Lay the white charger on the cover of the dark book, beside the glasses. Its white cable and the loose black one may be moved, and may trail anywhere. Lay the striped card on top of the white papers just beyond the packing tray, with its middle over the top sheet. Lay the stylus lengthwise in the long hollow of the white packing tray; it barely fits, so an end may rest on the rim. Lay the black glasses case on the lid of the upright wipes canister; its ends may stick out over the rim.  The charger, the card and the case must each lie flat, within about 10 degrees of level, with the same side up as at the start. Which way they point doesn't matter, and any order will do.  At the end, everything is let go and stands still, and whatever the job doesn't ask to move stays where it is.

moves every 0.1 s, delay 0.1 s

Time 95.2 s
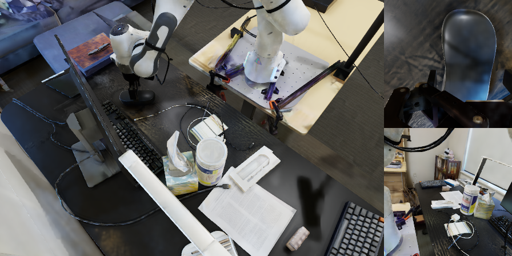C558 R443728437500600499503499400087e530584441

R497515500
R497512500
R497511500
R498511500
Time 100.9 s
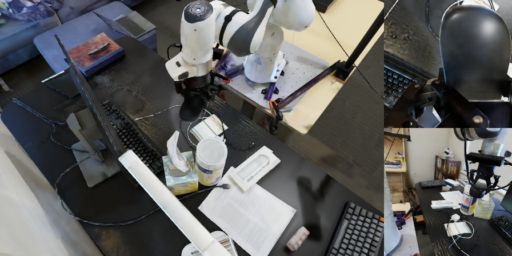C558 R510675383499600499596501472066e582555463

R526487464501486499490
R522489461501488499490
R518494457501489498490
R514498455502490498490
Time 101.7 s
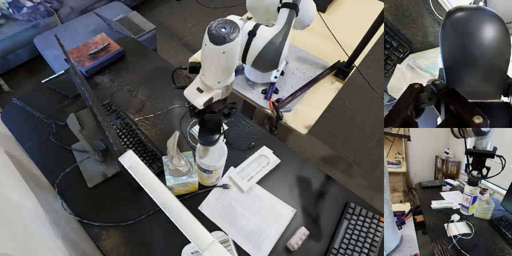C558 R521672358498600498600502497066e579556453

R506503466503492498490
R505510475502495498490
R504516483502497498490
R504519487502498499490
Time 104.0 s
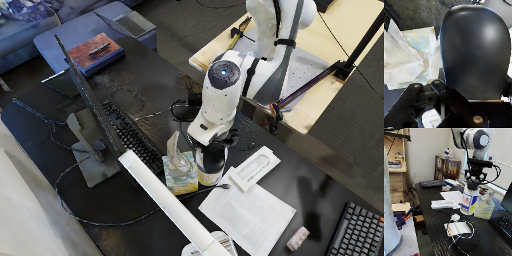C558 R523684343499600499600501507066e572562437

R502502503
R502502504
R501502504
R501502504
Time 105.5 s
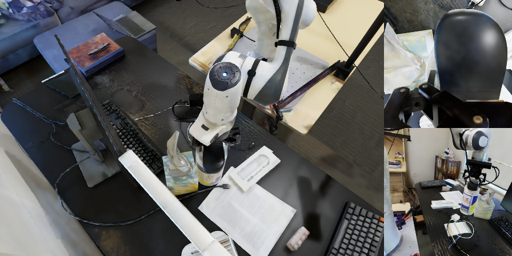C558 R524686345500600500600500507087e572561438

R502455527500506500495
R507457538500512500495
R512467545500516500500
R516479551500520500500
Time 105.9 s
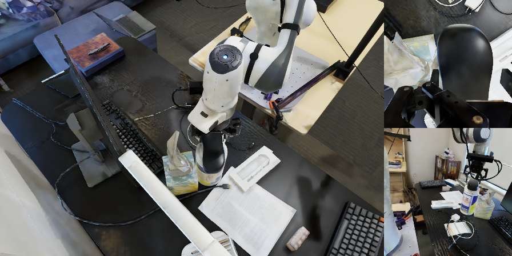C558 R524676350500600500600500502082e576559444

R519488553500522500500
R520493554500523500492
R520494554499524501492
R519497552499526501489
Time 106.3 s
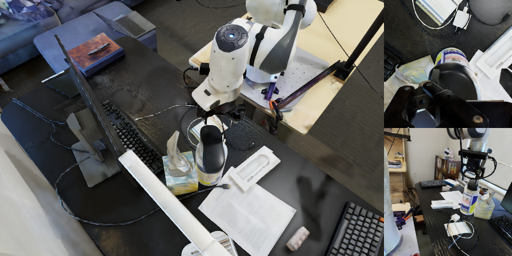C558 R530675365501600502598499480074e582556457

R518499550498528502495
R516509544497525502491
R514519539496522503500
R512522533496518503500
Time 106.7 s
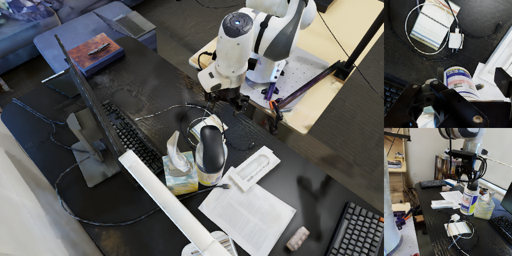C558 R534677377502600501592499461067e587555466

R507530521496513504500
R504535510496508504500
R501539502496505504500
R499543497496504504500
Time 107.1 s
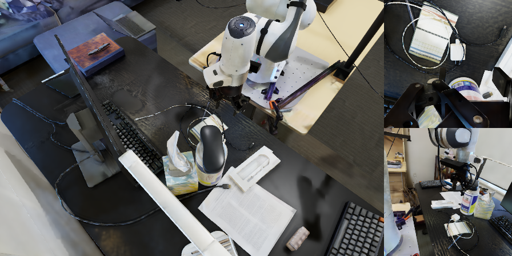C558 R537687384500600497587499451065e588555468

R497546494497503503500
R496548492497503503500
R496548490495501503500
R496544490494500504500
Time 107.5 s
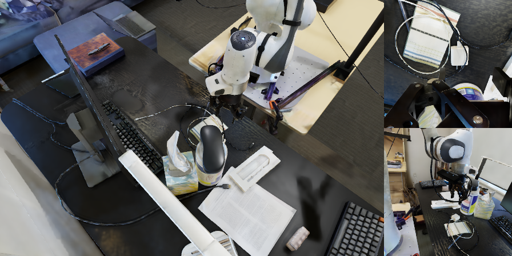C558 R538702384496600492587500451065e582555458

R496539490493499504500
R497532491494498504500
R497525492495497503500
R498520492496497502500
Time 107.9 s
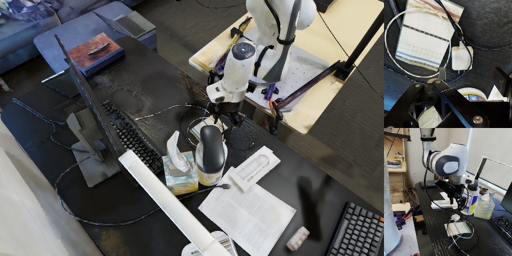C558 R537712383492599487587500451065e576558447

R498515492496497502500
R497512493496498502500
R496511494497498502500
R496510495497498502500
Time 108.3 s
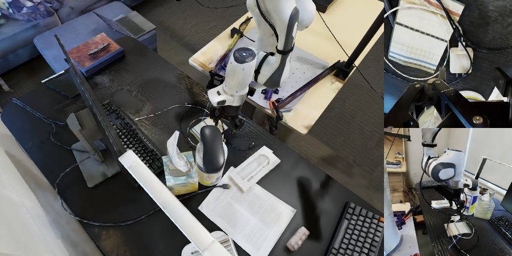C558 R538717382491598483588500453065e573560441

R496510494497499501500
R497509494497499501500
R496507495
R497504495
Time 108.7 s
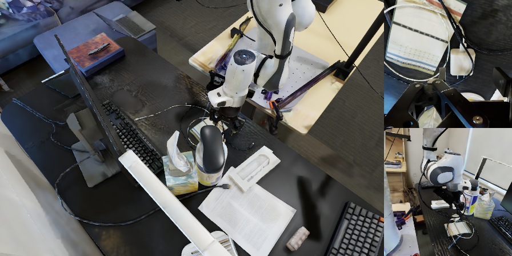C558 R537720382490598481589500454065e569562437

R497501495
R497499494
R497498494
R497498494
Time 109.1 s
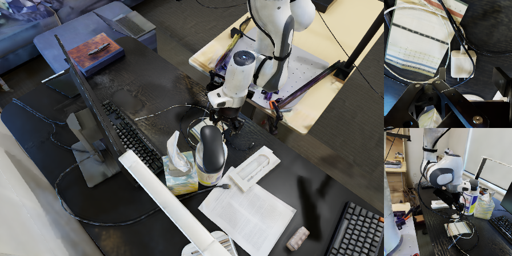C558 R537721382490598481589500454065e568562436

R497499494
R497499495
R498500496
R499500497
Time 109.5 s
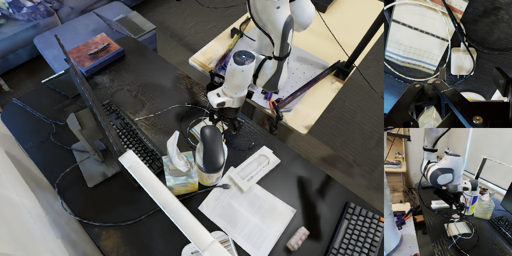C558 R537720381489597480589500454065e568562437

hold
hold
hold
hold
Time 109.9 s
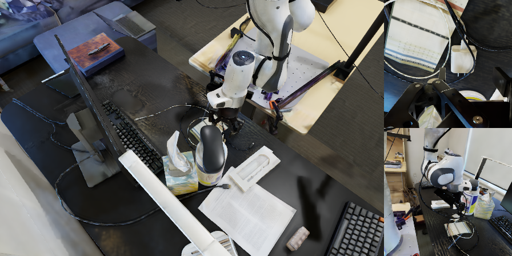C558 R537720380489597480589500455065e567563436

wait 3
R499510498
R497519497
R497519496
R495523496
R494523495
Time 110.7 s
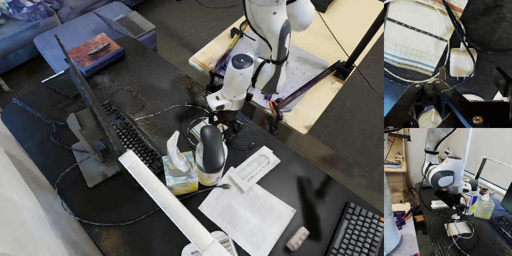C558 R537725379491598480589499454065e564565433

R494518496
R495517496
R496515497
R496513497
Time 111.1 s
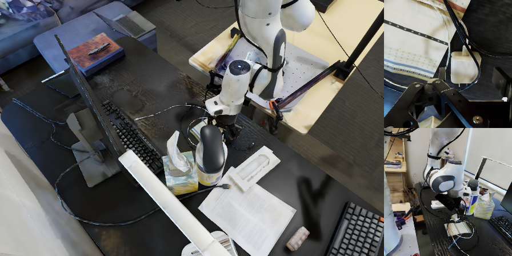C558 R536730378491598480589499454065e560569428

R496511498
R495511498
R495510498
R495511498
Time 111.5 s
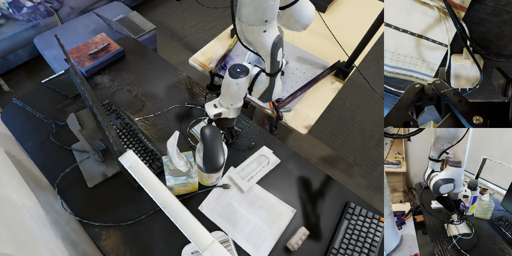C558 R536733378491598480589499454065e558572425

R496509499
R496506499
R497503500
R496501500
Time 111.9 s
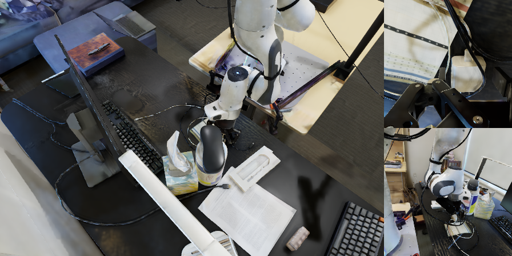C558 R536735377491598480589499454065e557574423

R497500501
R497500501500499502460
R498500501500499502460
R499500501500500501460
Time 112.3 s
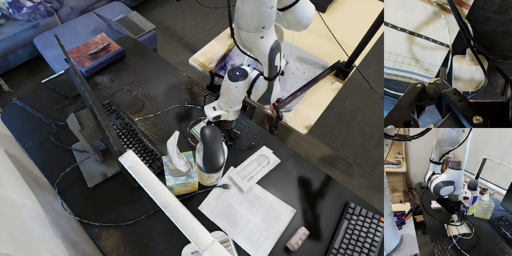C558 R535735377490597480589500455053e557574423

R499500501500500501460
R500500502500500500460
R500500502500500500460
R500500502500500500460
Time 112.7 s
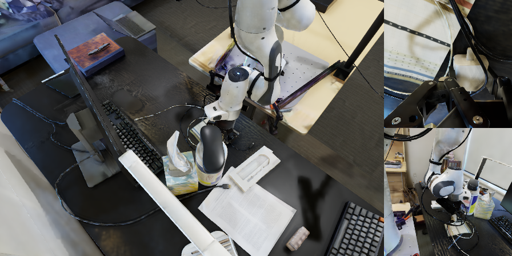C558 R535735377490597480589500455042e557574422

R500500502500500500460
hold
hold
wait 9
R499482504503500499490
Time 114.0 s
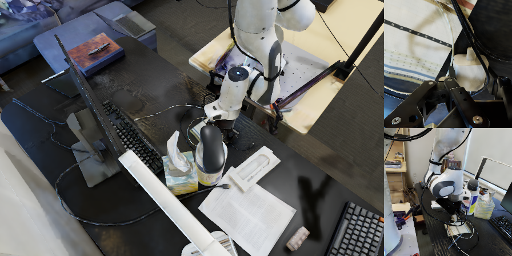C558 R534735377489597479589500455042e557574423

R496463507505501498490
R493442511508501497490
R489423511509500498490
R488412511508501498490
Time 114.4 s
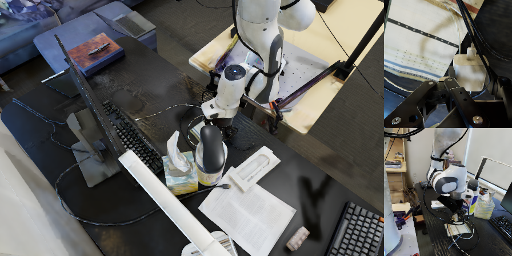C558 R531728381492599488589502455042e563567431

R497429506504501498490
R497432509504504497490
R491436514503508497490
R482432517504512498490
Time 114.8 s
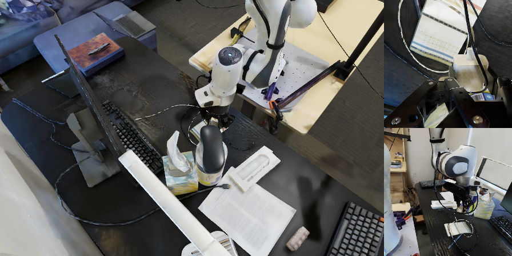C558 R527711383494600493589502455042e574558446

R472427517503515499490
R465425517503516499490
R459427520503516499490
R456431523503516499490
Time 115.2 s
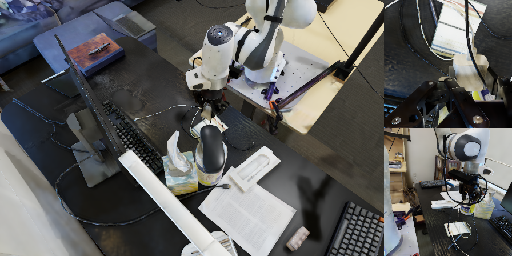C558 R520693389497600497583501445042e580555462

R452438526503515500490
R450443529504515500490
R452451528503513501490
R455458527502512503490
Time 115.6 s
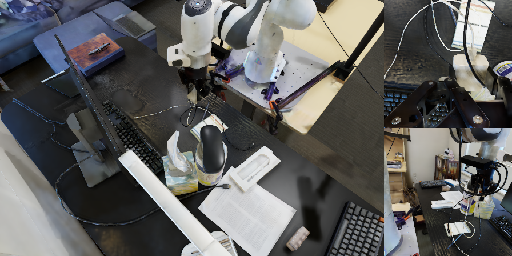C558 R507677397499600499575500434042e583555471

R459464525501510504490
R461467525500509504490
R461468526500508504490
R461468526500508503490
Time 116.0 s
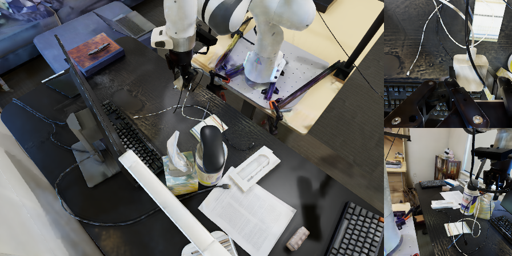C558 R494668405496600499567501426042e583555473

R460469527500507503490
R459470528500506503490
R459472528500506503490
R458474528501506503490
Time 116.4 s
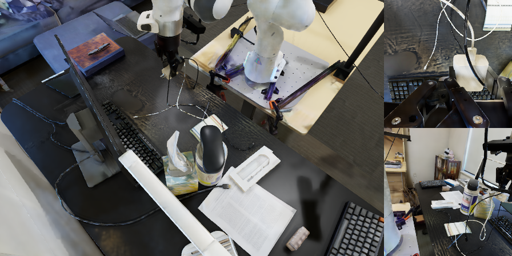C558 R483662413494600496562501421042e583555474

R457475528501506503490
R457477527501506503490
R456477527501506502490
R455478527501506502490
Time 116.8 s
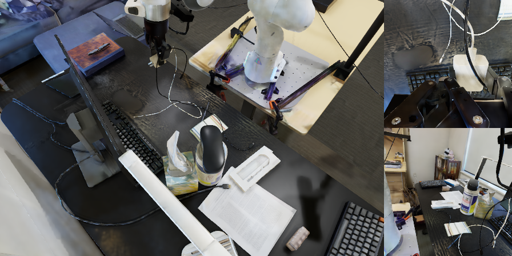C558 R472657422491599495557502418042e582555474

R455478526501506502490
R455478525501507501490
R455478525501507501490
R455478525500507501490
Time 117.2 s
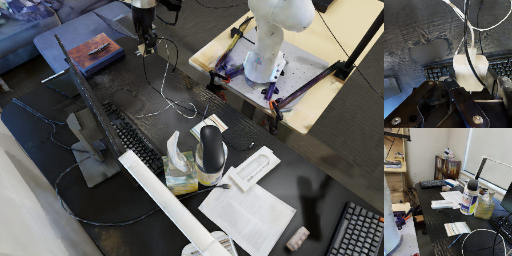C558 R463653430488599495553502415042e579555472

R454477525500506501490
R454477525500506501490
R454477525501506501490
R454477525501506502490
